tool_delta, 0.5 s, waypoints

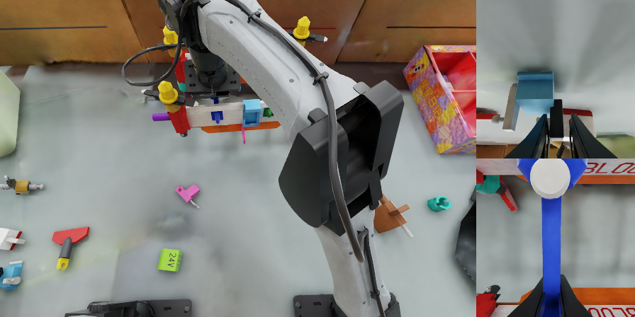R -49 409 352, -1 96 26, 100 -1 8, 10. L -488 515 -7, -6 87 50, -99 0 -12, 21. Camera 553, 0 90 43, 100 0 0

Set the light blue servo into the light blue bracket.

R500500500500500500490 L499500503501500500488
